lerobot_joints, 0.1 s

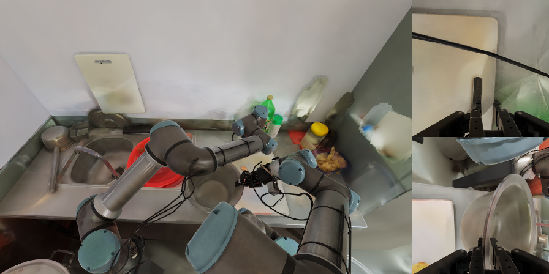R joints 50 -115 140 -82 -57 -50, 286 -180 161, 1 72 -70, 0 70 72, 14. L joints 36 -32 50 -108 -90 32, 594 -291 23, 0 0 -100, 100 7 0, 21. Camera -111 -42 928, 66 2 -75, 3 -100 1
{"right_j1.pos": 50.0, "right_j2.pos": -115.0, "right_j3.pos": 139.7, "right_j4.pos": -81.9, "right_j5.pos": -56.6, "right_j6.pos": -49.7, "right_grip.pos": 16, "left_j1.pos": 35.9, "left_j2.pos": -32.4, "left_j3.pos": 50.4, "left_j4.pos": -108.0, "left_j5.pos": -90.1, "left_j6.pos": 32.0, "left_grip.pos": 24}

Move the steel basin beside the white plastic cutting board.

{"right_j1.pos": 51.8, "right_j2.pos": -116.7, "right_j3.pos": 142.6, "right_j4.pos": -83.7, "right_j5.pos": -56.0, "right_j6.pos": -48.5, "right_grip.pos": 0, "left_j1.pos": 35.9, "left_j2.pos": -32.4, "left_j3.pos": 50.4, "left_j4.pos": -108.0, "left_j5.pos": -90.1, "left_j6.pos": 32.0, "left_grip.pos": 0}
